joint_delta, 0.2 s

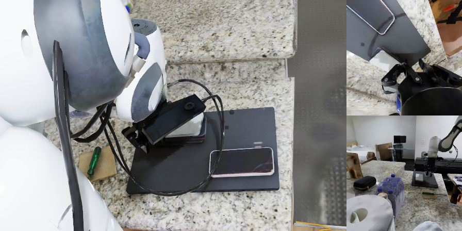R joints -18 0 24 -148 23 152 -54, 458 71 100, 7 19 -98, -66 74 9, 44. Camera -144 -184 789, 69 21 -69, 6 -97 -24

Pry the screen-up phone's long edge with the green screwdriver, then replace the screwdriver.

R523512528511417517730501
